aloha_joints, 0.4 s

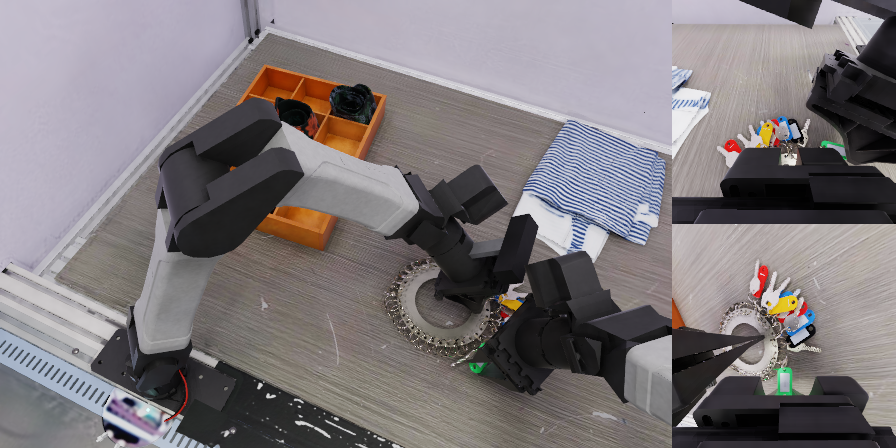R joints 40 77 41 -31 -4 64, 176 -91 45, 27 31 -91, -34 -86 -39, 18. L joints -46 114 72 -13 31 35, 269 -65 23, -3 -72 -70, -100 3 2, 0. Camera -126 -3 719, 53 22 -82, 40 -92 1
[-0.795, 1.981, 1.252, -0.225, 0.549, 0.617, 0.00, 0.702, 1.336, 0.717, -0.533, -0.064, 1.119, 0.24]

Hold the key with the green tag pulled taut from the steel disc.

[-0.797, 2.015, 1.238, -0.271, 0.520, 0.613, 0.00, 0.733, 1.284, 0.685, -0.486, -0.085, 1.180, 0.00]
